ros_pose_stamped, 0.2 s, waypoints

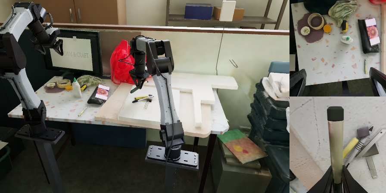R 358 -80 119, 4 4 -100, -38 -92 -5, 14. L 273 357 302, 46 -1 -89, 1 -100 1, 98. Camera -603 -332 630, 84 19 -50, 23 -97 1
right_pose: {position: {x: 0.3578, y: -0.0797, z: 0.1192}, orientation: {x: -0.981, y: 0.193, z: -0.015, w: 0.023}}
right_gripper: {position: 0.0142}
left_pose: {position: {x: 0.2733, y: 0.3572, z: 0.3024}, orientation: {x: 0.972, y: 0.009, z: 0.235, w: 0.005}}
left_gripper: {position: 0.0981}

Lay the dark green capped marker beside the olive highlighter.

right_pose: {position: {x: 0.3406, y: -0.0363, z: 0.1141}, orientation: {x: -0.982, y: 0.179, z: -0.010, w: 0.054}}
right_gripper: {position: 0.0000}
left_pose: {position: {x: 0.2734, y: 0.3572, z: 0.3026}, orientation: {x: 0.972, y: 0.009, z: 0.235, w: 0.005}}
left_gripper: {position: 0.0982}
